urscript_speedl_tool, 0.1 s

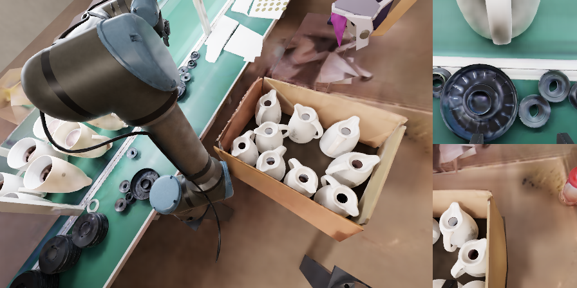R 459 330 68, 24 87 43, 84 3 -54, 88. L -378 521 719, -24 96 13, 48 1 88, 56. Camera 764, -23 89 40, 97 25 0

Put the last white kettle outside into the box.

speedl(in_tool([0.000, 0.000, 0.000, 0.00, 0.00, 0.00]), a=5) # right
rq_move(0) # right
speedl(in_tool([0.276, -0.018, 0.080, 0.04, -0.01, -0.17]), a=5) # left
rq_move(92) # left
